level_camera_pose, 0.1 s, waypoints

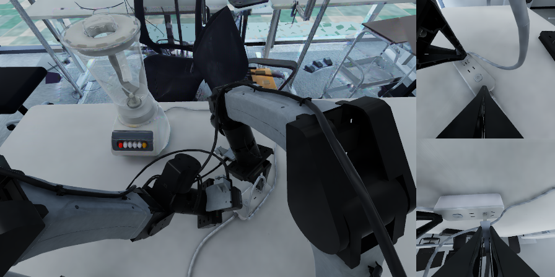R 123 468 195, 39 85 -36, 74 -6 67, 13. L 57 493 144, 86 51 4, 3 2 -100, 0. Camera 536, -2 81 59, 100 2 0
R531617299539585464574494567013 L514623286586551504503502400000

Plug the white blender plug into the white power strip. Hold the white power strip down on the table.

R531619298540583461574496567000 L513626285584554504505500400000
